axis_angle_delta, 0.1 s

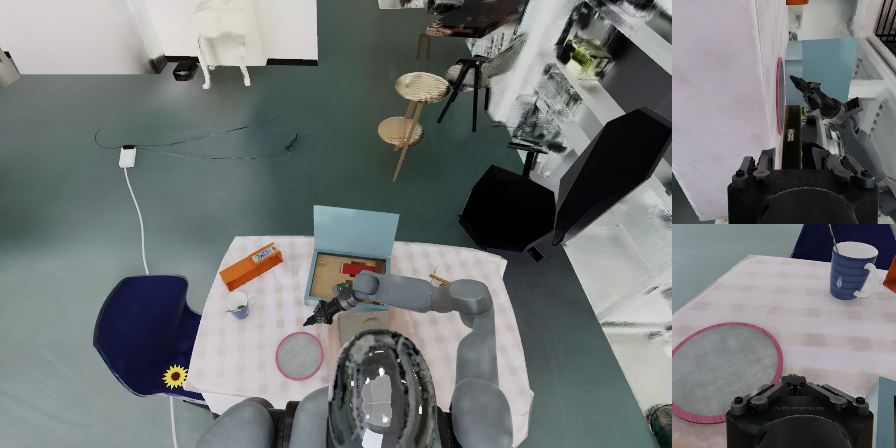R 408 170 27, -21 74 -64, 96 28 0, 0. L 110 242 36, 82 -57 -6, 5 -4 100, 45. Camera -114 61 1258, 63 0 -78, 2 -100 1

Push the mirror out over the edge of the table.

right rotation: -0.65 0.27 -0.71 0.1
left position: 0.1 0.1 -1.7; rotation: -0.22 -0.54 -0.81 0.2; gripper: 4.6
